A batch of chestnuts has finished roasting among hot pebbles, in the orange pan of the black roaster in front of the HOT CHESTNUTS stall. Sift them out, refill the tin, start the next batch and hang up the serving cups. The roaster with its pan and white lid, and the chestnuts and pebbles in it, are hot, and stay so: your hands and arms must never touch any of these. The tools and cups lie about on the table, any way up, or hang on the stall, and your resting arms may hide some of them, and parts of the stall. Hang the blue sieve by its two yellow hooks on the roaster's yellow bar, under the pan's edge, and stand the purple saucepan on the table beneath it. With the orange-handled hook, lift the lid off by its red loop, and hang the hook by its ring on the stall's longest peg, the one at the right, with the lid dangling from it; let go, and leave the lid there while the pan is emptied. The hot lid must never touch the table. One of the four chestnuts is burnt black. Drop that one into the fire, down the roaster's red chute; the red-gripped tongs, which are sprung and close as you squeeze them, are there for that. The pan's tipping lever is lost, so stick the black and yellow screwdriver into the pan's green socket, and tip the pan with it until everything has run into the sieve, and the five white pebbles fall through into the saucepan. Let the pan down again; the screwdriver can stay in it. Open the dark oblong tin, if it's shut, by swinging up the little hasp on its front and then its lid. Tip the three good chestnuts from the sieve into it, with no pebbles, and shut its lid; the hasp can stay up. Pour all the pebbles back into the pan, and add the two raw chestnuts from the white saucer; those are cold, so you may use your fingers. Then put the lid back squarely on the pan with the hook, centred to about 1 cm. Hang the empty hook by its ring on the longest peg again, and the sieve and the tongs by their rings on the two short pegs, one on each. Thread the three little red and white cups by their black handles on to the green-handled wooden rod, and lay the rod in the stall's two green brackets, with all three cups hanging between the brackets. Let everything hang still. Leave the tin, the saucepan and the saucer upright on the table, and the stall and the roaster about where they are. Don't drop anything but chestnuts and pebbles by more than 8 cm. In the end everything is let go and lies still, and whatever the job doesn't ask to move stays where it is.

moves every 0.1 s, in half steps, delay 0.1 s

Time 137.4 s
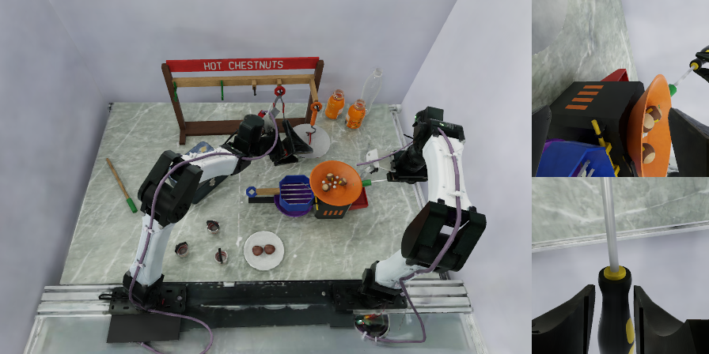C558 R607694367508599514503486599026 L534702400589530534537409483088

R503498500
R506496500
R506496500
R506498500
R506496500
R504496501
R503498500
R503498500
hold
R494500500 L488494492498502499500
R483504501 L473486485496504499500
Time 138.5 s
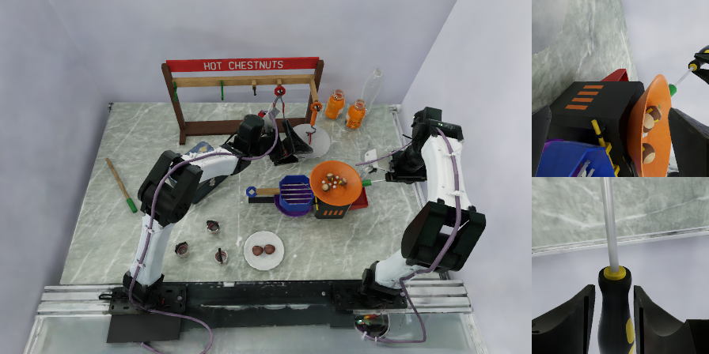C558 R606694367507599514502486599026 L534702400589530534537409483088

R476508500 L453474469493508496500
R469512499 L435446462494512492500
R474510499 L446436471498512490500
R479504497 L445430468499514489500
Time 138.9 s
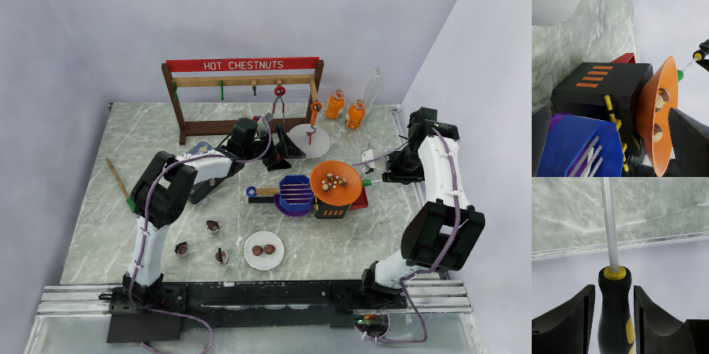C558 R603695367506599513502487599026 L527703396589533531538408488088

R483500498502502494490 L446440458495516490500
R480498499502500494490 L438456446490518494500
R480484499507498485490 L433454447488516492500
R484470500511496478490 L433450449489516491500
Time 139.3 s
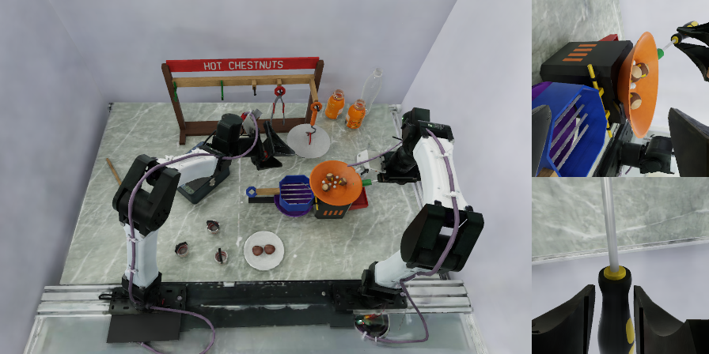C558 R601695367508599514502486599026 L519696392591530527534407489088

R484450497518494468490 L453460459492514493500
R483436498521492460490 L475472471494514495500
R484438497521492460490 L491486479495512496500
R489444498519494463490 L498494485497510497500
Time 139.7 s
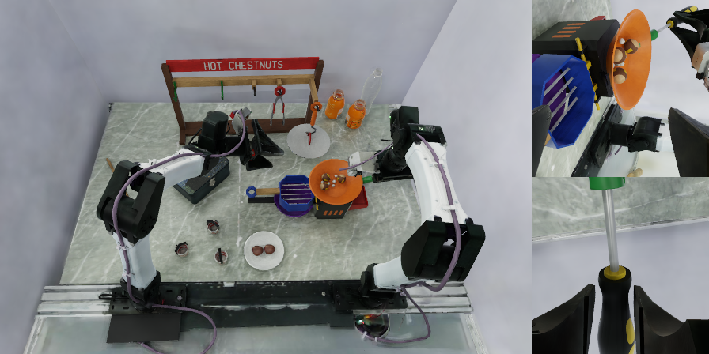C558 R597688368520595523494478597026 L512691388593529523531406491088

R491452498517494465490 L496494489498508499500
R490456499516494466490 L497494492500506497500
R487454499516492466490 L497494495
R486452498516492466490 L497492497
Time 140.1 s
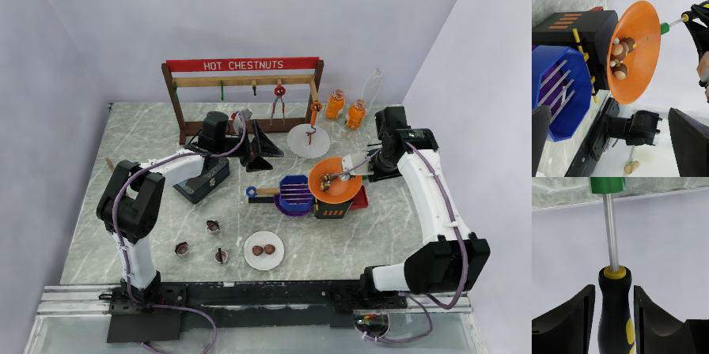C558 R594680368532589533484471594026 L512691386594529520531405491088

R484452500516492466490 L497494500
R483454498516492466490 L499494502
R483454498515492468490 L500496500
R483454498516492469490 L502496501
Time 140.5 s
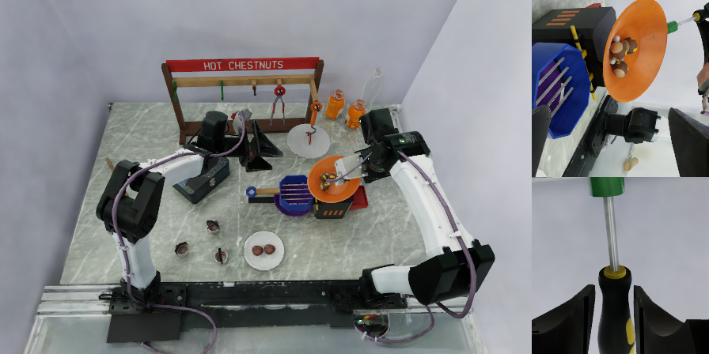C558 R590674368541581541473468591026 L512691386594528519530405491088

R483454498515492468490 L500496500
R480452499516490466490 L502496501
R477450499516490466490 L502496501
R476450497516490466490
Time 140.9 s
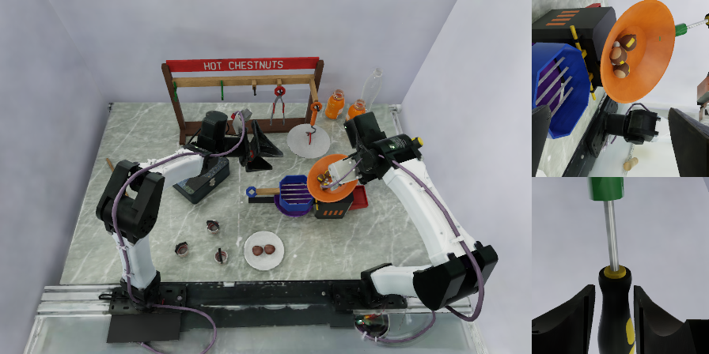C558 R586669368547573549462467586026 L512691386594528519530405491088

R476450497516490466490
R477450499516490466490
R474450499515490468490
R474450499515490468490
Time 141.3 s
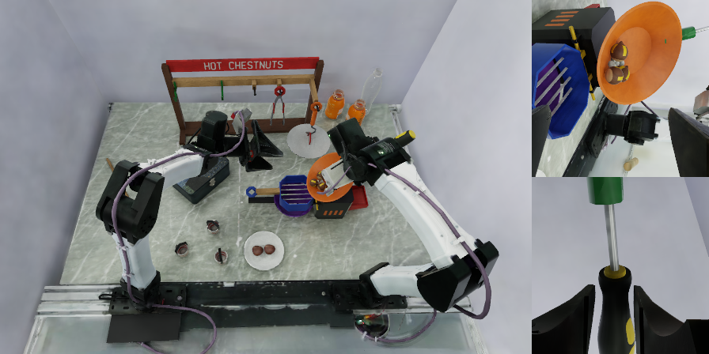C558 R581664368552564557451468581026 L512690386594528519530405491088

R470450501513488466490
R467450501515488465490
R466452502513486464490
R465454504512486462490
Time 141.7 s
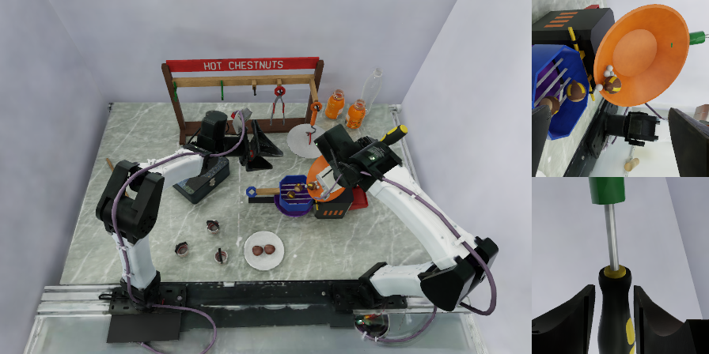C558 R575660368553555564441469575026 L512690386594527519529405490088

R465456504510486461490
R462458504509486460490
R462460504510488461490
R465462504507488464490
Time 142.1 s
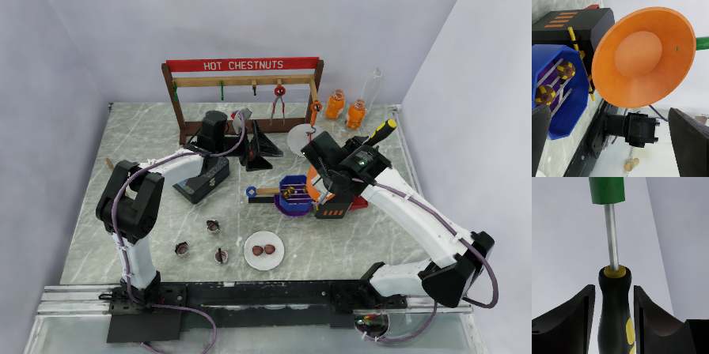C558 R569656368554546571431476568026 L512690386594527519529405490088

R470466503509490468490
R480470504507494474490
R483472504508496475490
R483472504508496475490
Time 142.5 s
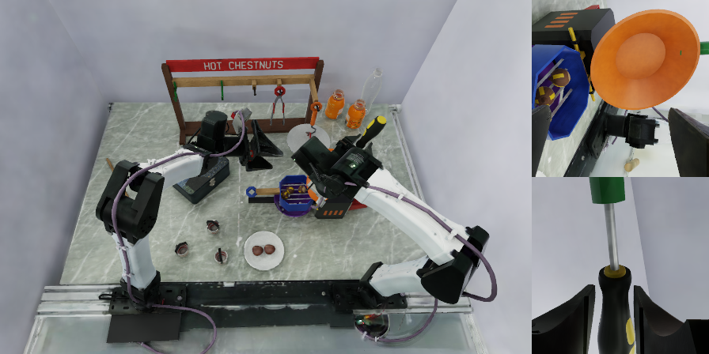C558 R566654368553542574426481564026 L512690386594527519530405490088

R480472504508494475490
R479470503510494477490
R479472503510494477490
R483474504510496479490
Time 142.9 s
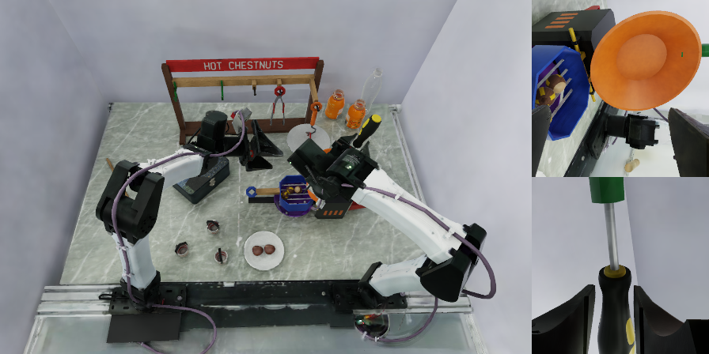C558 R564653368553539576423485562026 L512690386594527520530405490088

R489476504509498481490
R493478505509500484490
R495478503509500487490
R496478505509502487490
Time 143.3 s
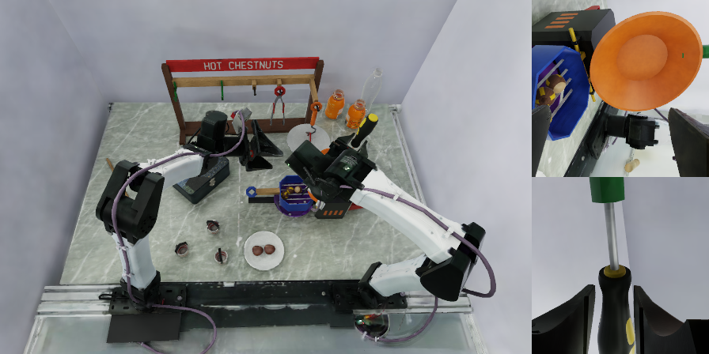C558 R563653368552538576422486560026 L512690386594527520530405490088

R496478505509502487490
R496478505509502487490
R499482502508502491490
R502482501508502494490
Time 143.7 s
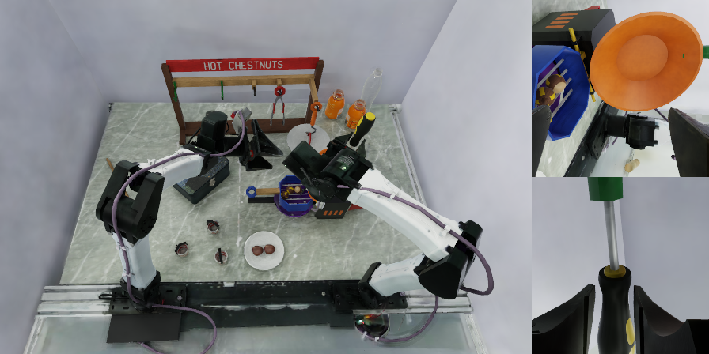C558 R561652368553535577421490560026 L512690386594527520530405490088

R504484501507502498490
R504488501506502500490
R503494500
hold
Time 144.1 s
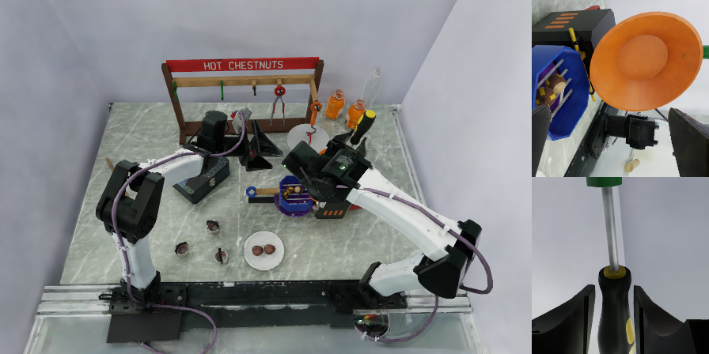C558 R562650368555532578421490560026 L512690386594527520530405490088

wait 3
R510504501501504508490
R520508501499508513490
R534514500500512521490
R548520500498518530490
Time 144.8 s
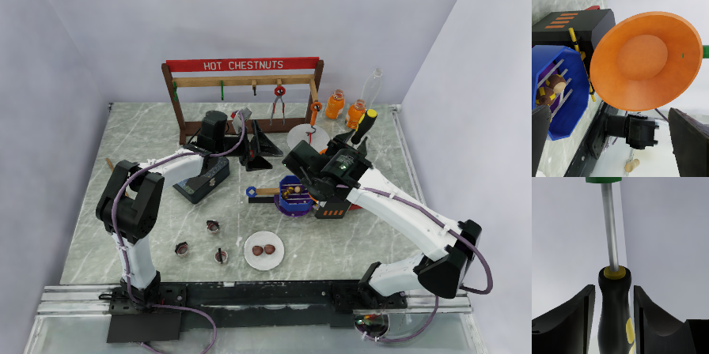C558 R563650369556531577422489561026 L512690386594527520530405490088

R551526497497518534490
R548532494495516536490
R542536494494514537490
R541542496491514537490
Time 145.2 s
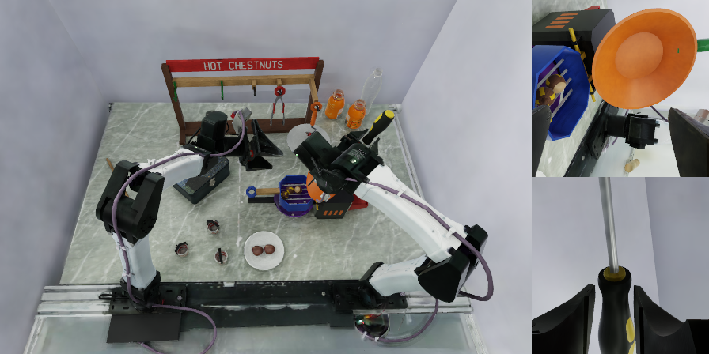C558 R570651369560537571430480569026 L512690386594527520530405490088

R539550494488514538490
R538556496487514539490
R534556495487512539490
R531558495487512539490
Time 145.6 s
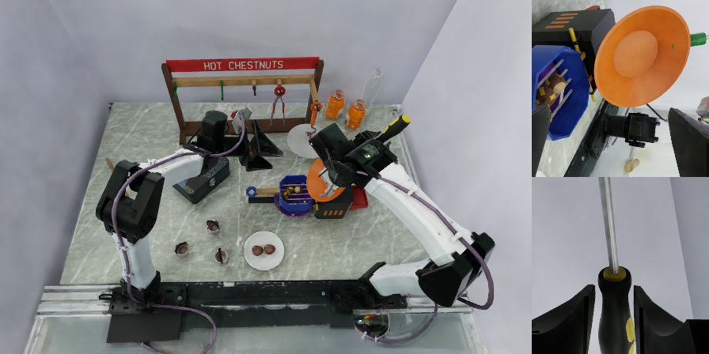C558 R578654369561546565440473576026 L512690386594527520530405490088

R527560494487512539490
R522564496487510539490
R522568496486510541490
R522570496486510541490
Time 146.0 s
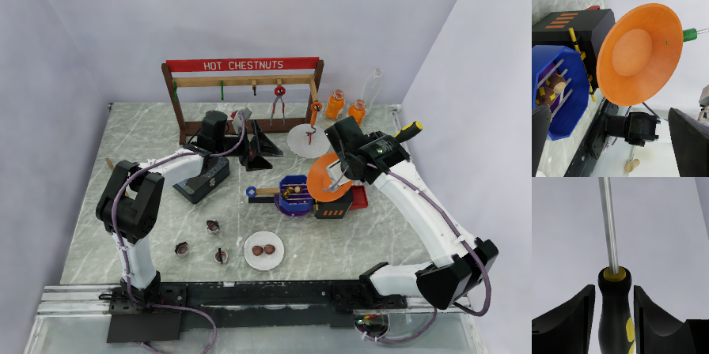C558 R584658369560556558451468581026 L512690386594527520530405490088

R520572496484510542490
R514572496484510542490
R511572496484508542490
R505574497484508542490
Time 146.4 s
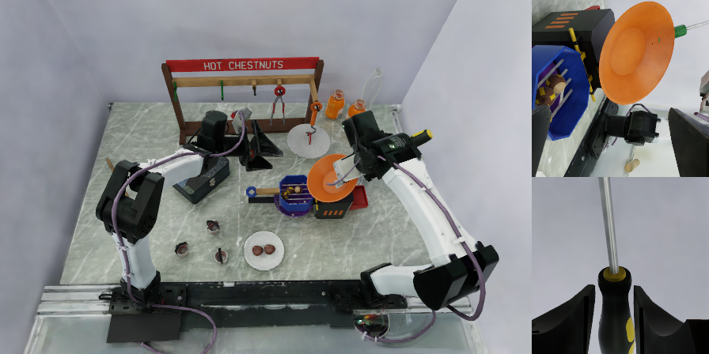C558 R590664368557566550463466587026 L512690386594527520530405490088

R504578498483506541490
R501582498482506542490
R500586500480506544490
R500588500478506544490
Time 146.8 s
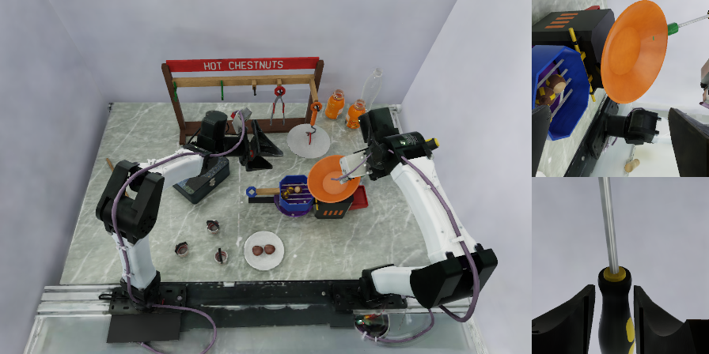C558 R595669368551574543475465590026 L512690386594527520530405490088

R494588500478504544490
R492586501478504544490
R489588501479502545490
R489592501478504550490
